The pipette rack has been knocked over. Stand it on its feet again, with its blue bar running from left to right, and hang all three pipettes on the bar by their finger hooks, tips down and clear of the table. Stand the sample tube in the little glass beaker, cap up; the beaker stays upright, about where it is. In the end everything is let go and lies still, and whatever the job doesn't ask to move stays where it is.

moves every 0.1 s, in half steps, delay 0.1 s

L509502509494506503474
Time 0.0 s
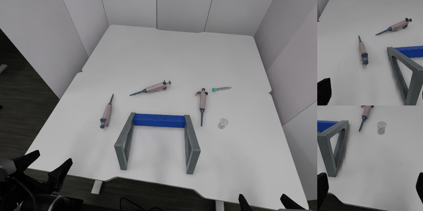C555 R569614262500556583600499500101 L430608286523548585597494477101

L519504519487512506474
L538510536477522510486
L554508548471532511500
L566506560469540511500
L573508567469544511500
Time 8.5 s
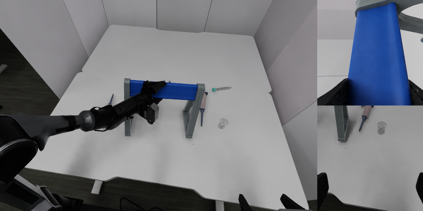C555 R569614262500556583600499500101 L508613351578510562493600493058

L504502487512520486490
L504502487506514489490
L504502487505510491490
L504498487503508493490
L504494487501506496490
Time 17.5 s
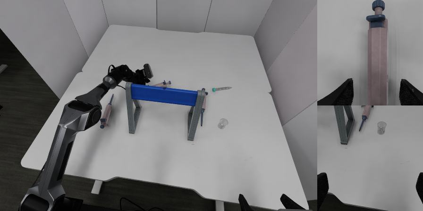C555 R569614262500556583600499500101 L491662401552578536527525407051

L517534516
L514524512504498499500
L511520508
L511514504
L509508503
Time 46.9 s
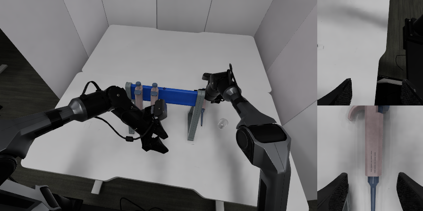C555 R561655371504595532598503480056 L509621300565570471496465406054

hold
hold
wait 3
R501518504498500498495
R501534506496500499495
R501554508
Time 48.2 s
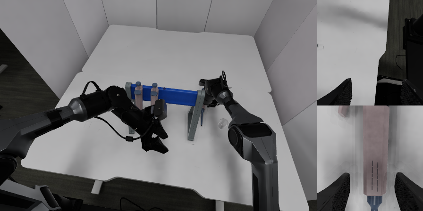C555 R561669373505596528598501480051 L509621300565570471496465406054

R503526504
R503520504
R504512499
R504504499
hold
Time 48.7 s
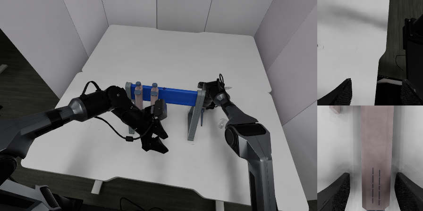C555 R561674374505596527598500479051 L509621300565570471496465406054

hold
R502502500498500500460
R502502500498500500460
R504502497498500500464
R503502495496500501473
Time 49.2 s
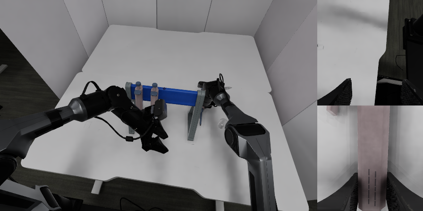C555 R561674375505596527598501479028 L509621300565570471496465406054

R503504495496500501473
R503502495496500501473
R501502496
R501502496
R502502498
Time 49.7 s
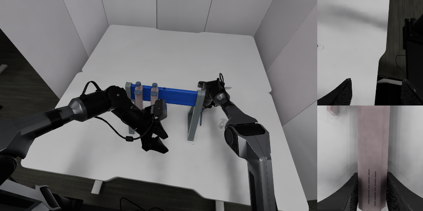C555 R561674375505596527598500480028 L509621300565570471496465406054

hold
hold
hold
R500468498504500501490
R500434498510500500490
R502400489512500500490
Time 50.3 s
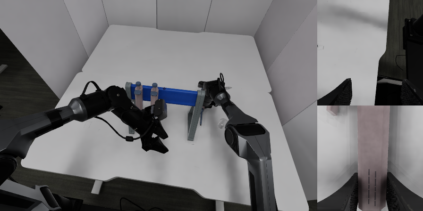C555 R562673374505596526598501480028 L509621300565570471496465406054

R504368489516500501490
R524360484518504501490
R545366475518506499490
R564388457514508496490
R576406443511506490490
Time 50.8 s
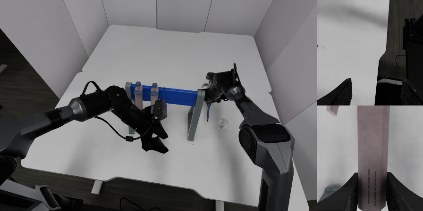C555 R567652369505595532597502476028 L509621300565570471496465406054

R566414431507498483490
R553416423508490476490
R532414408505474465490
R518414394501464457490
R506416382500452449490
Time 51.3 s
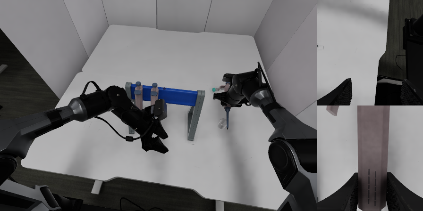C555 R579638351517594530597489480028 L509621300565570471496465406054

R492418372497444444490
R487426364499436441490
R484432363499432439490
R482450375501430443490
R480464388504430449490
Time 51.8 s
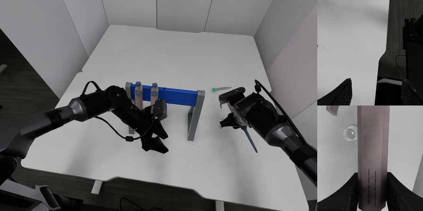C555 R578624322536585537587454519028 L509621300565570471496465406054

R476478415509432454490
R472486438510432458490
R460492464512430460490
R448494480514426461490
R426494495518420461490
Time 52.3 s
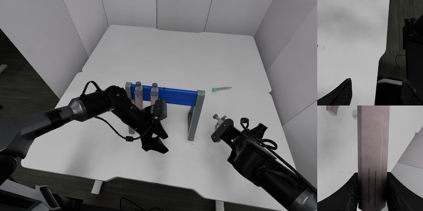C555 R574623305540573556551432552028 L509621300565570471496465406054

R412494504518414459490
R388494508520410458490
R373494506522406458490
R360496496522406462490
R354500489520408462490
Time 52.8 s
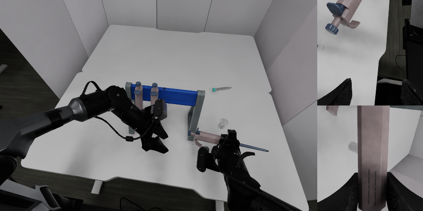C555 R556623304518557580494419559028 L509621300565570471496465406054

R367506480517418467490
R383510476514430472490
R411508476511446480490
R432508478508460485490
R457506485505474491490
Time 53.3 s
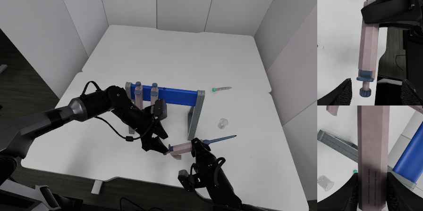C555 R534624302488548587454420538028 L509621300565570471496465406054

R474504488503484495490
R484504490502490498490
R489504494500492500490
R491502493500494500490
R489502494
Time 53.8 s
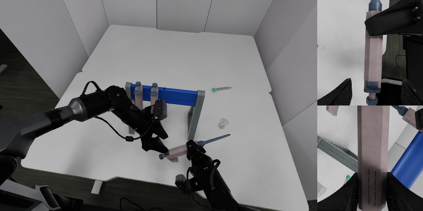C555 R531625300484547587449421534028 L509621300565570471496465406054

R491502495
R495500497
hold
hold
hold
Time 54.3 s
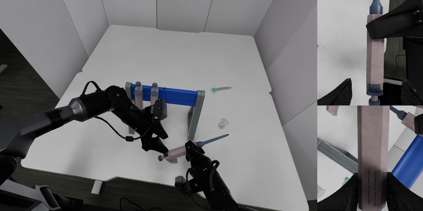C555 R530625300482547586448421532028 L509621300565570471496465406054

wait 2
L515514494
L529528489
L540540486
L548546482
L542544483
L534538485
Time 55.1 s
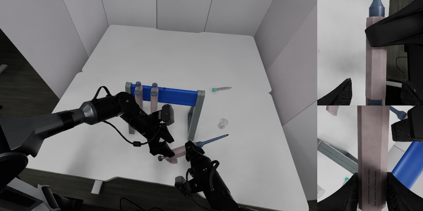C555 R530625300482547586448421532028 L514625298565570471495465406054

L522530488
L517524489
L509518493
L505512493
L501510494
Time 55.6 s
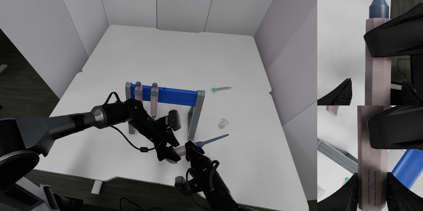C555 R530625300482547586448421532028 L519630296565570471496465406054

L499508494
L499508494500500500460
L499508494500500500460
L499506496500500500460
L500504498500500500474
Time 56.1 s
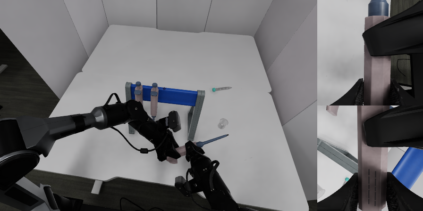C555 R530625300482547586448421532028 L519631296565570471496465406026

L500502500500500500474
L500502500500500500474
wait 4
R498498502500500500528
R498498502500500500528
R498498500500500500522
L500494500
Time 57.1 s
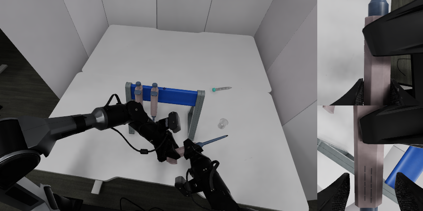C555 R530625300482547586448421532052 L519632296565570471496465407026

L502492500
L502494500
L502494500
R502494488502500500500 L500494502
R504486475 L500494502
R507474456502500502500 L500494502
R515472443 L500494502
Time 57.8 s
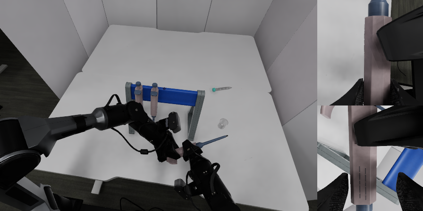C555 R528623297479546586449420531055 L519632296565570471496465407026

R516476435496500501500 L500494502
R518482432492498499500 L500496502
R513498431483494505500 L500496500
R509512428475490510500
R504526424468484515500
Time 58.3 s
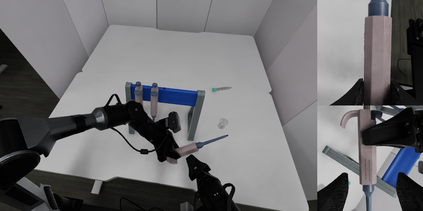C555 R529619283473550582451419533055 L519632296565570471496465406026

R502534423464482518500
R502534437470484513500
R505532453475488508500
R506522475484496502500
R506516489492498499500
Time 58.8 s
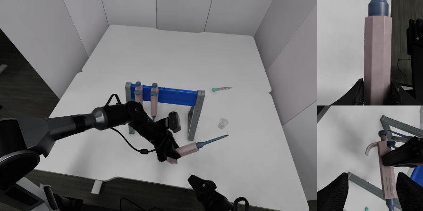C555 R529622269458561567457422545055 L519632296566570471496465406026

R503512495
R504510497
R504508499
R504508499
R502508500
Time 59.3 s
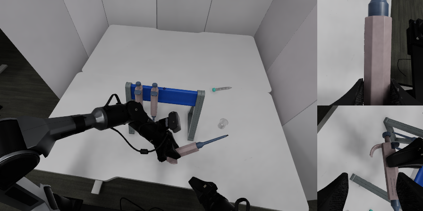C555 R529623269458563565457423547055 L519632296566570471496465406026

R502506500
hold
hold
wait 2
L499496504512508502490
L498494511527514504490
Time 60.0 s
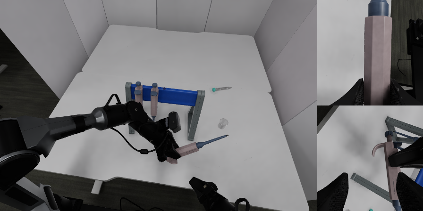C555 R530624269458563565456423547055 L519632296565570471496466406026

L493490519550526506490
L492488526566536510490
L492484538581544514490
L493482548591548514490
L496480553594552518490
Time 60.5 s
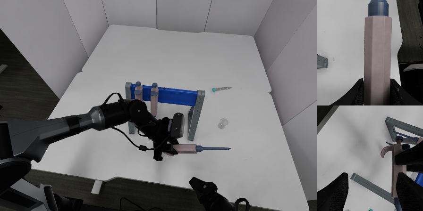C555 R529624269458563565456423547055 L517629300556582486475500403026

L499478555594554520490
L501476555595554523490
L503474554595554525490
L511468555595554527490
L517462554593554528490
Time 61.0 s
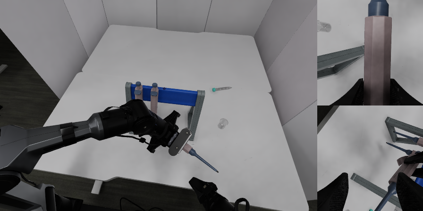C555 R529624269458563565456423547055 L516625309541589521437544436026

L523456553592552530490
L526456551592552534490
L530456550591548540490
L532460546590546544490
L532460546589538549490
